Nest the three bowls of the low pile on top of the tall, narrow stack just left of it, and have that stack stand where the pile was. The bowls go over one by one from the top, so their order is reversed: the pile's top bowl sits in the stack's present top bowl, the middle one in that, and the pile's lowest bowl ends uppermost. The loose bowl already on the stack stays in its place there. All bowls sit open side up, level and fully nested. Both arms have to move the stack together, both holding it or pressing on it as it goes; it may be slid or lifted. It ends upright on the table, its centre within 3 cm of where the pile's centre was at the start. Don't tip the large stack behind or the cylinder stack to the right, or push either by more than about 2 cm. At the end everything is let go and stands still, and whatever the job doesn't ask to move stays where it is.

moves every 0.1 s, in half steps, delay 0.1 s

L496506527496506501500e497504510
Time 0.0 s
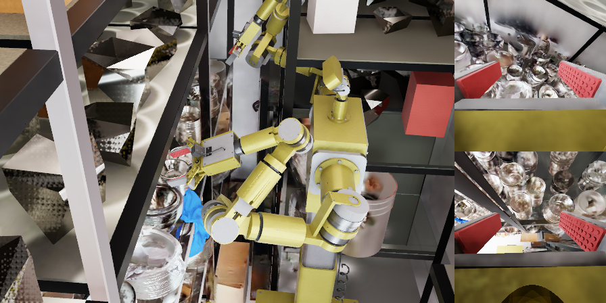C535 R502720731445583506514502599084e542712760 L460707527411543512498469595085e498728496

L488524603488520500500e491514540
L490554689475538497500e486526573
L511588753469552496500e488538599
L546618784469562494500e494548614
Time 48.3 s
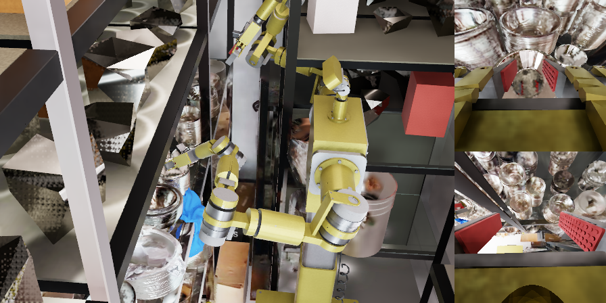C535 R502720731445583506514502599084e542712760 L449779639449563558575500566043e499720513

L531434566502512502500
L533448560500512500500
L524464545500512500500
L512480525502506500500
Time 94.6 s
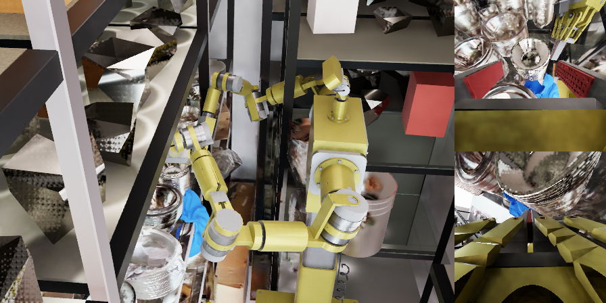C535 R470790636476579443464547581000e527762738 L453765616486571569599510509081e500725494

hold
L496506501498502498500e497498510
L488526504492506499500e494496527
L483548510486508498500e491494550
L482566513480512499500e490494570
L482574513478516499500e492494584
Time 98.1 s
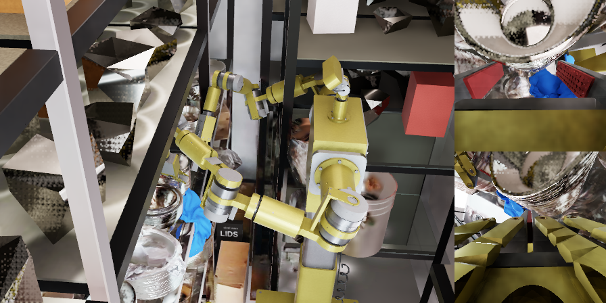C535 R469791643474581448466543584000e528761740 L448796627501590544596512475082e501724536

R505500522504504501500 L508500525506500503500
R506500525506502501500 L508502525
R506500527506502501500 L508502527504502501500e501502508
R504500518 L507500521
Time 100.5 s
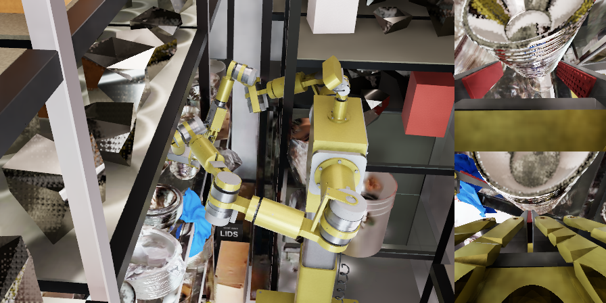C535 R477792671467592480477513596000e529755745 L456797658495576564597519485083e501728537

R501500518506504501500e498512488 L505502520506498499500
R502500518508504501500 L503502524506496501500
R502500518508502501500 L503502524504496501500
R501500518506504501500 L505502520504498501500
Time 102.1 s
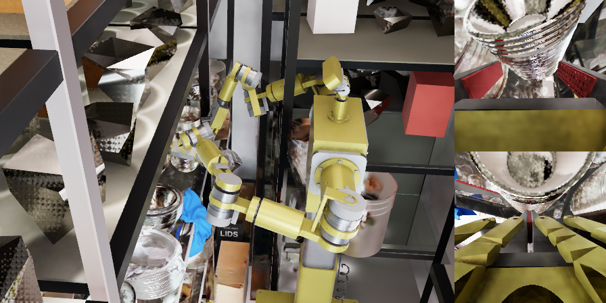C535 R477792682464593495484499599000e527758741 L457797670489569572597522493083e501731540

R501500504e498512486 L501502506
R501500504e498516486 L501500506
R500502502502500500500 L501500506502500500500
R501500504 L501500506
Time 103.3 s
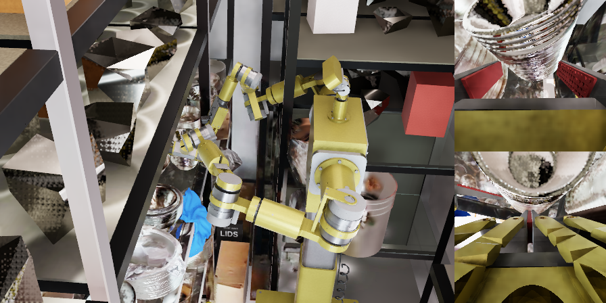C535 R477792685463593499486495599000e527761738 L457798673488567573597523495083e501732541

hold
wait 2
R500500502 L500500502502500500500
R501500504500502502500 L501500504
R499500504 L499500504502498500500
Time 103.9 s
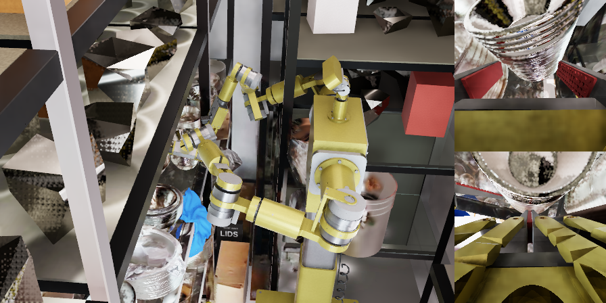C535 R477792686462593500487495599000e527761738 L457798674488566574597523495083e501732541

R499502504502500500500 L499500504
R501502504 L501500504
R501500504502502500500e498510488 L499500504
R499500504e498512488 L499500504502500502500
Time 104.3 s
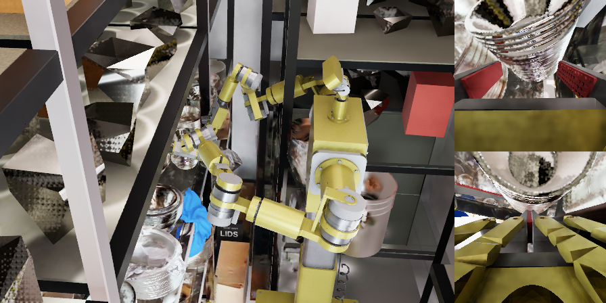C535 R477792687462593502488493599000e527761738 L457797675487566574597523496083e502732542

R498500502 L499500506
R499500504502500502500 L499502504
R499500504 L501502504502498500500
hold
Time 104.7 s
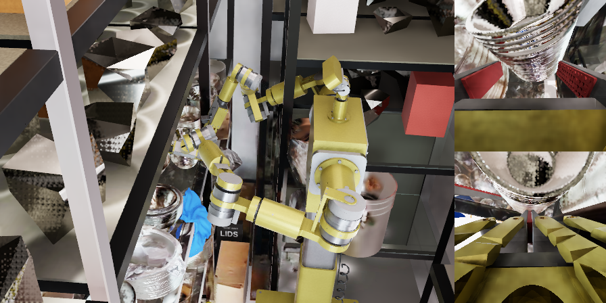C535 R476792687462592503488492599000e527762737 L456797676486565575597524497083e502732542

hold
hold
hold
R510492499500502500530 L499492490
R518486496500502500530 L497486480
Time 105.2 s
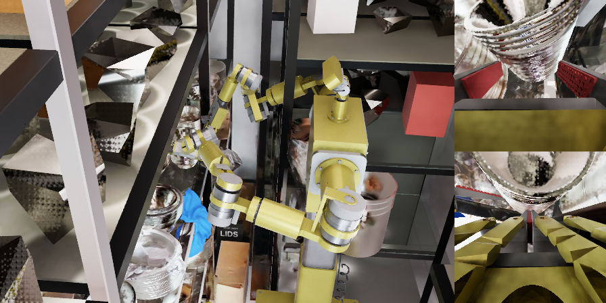C535 R477792688462592504489492599004e527761736 L457798675487565575597524497083e501731540

R516472488500492500525 L501470476
R516462484498486498506 L507454475
R516450482498484498500 L508440471
R517442477500480500500 L509432464
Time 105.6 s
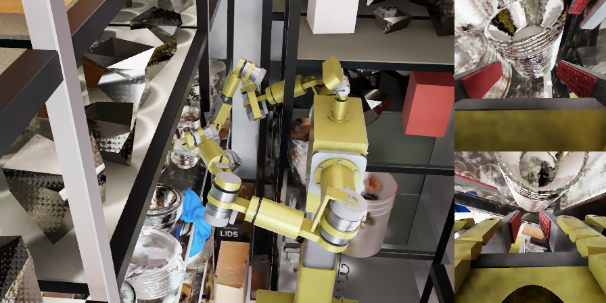C535 R481784684463593499480493598029e525757734 L458789670487565575597524497083e500725534

R517448477500482500500 L510438468
R515454480498486498500 L506448473
R510464484498488498500 L505458479
R507472489500490500500 L504466483
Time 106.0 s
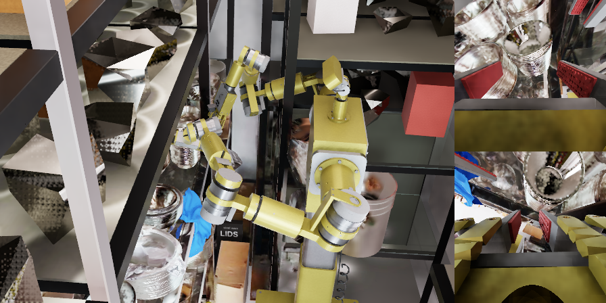C535 R484774680464593494468494595029e523750732 L460777664486565575597524497083e501718528

R505486495 L503484492
R502496498e501492508 L500496498
Re501494510
hold
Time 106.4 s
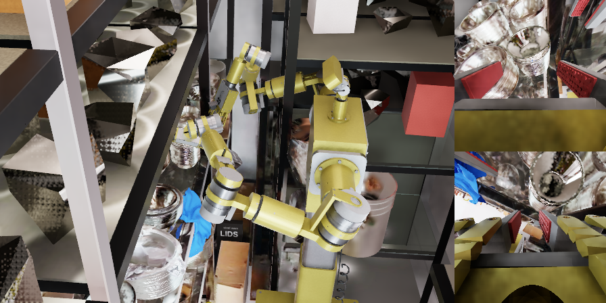C535 R485772679464593494466493594029e523748732 L460775662486565575597524497083e501716526

hold
hold
hold
hold
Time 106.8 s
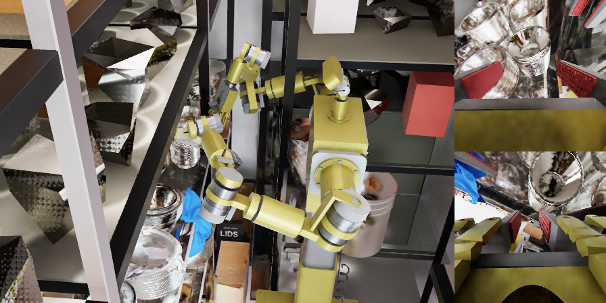C535 R485772679464593494466493594029e523748732 L460775662486565575597524497083e501716526

hold
hold
hold
hold
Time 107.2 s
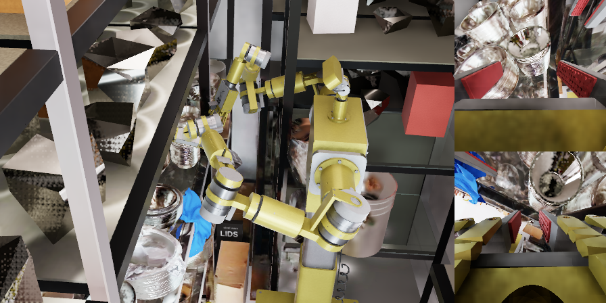C535 R485772679464593494466493594029e523748732 L460775662486565575597524497083e501716526

hold
hold
hold
hold
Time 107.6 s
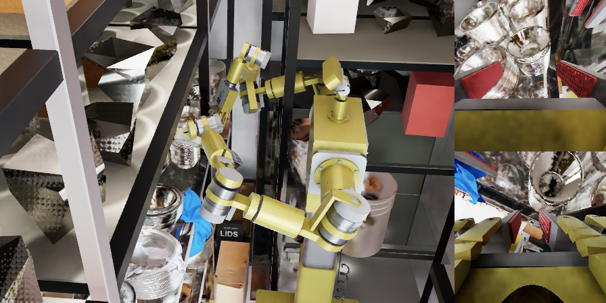C535 R485772679464593494466493594029e523748732 L460775662486565575597524497083e501716526

done
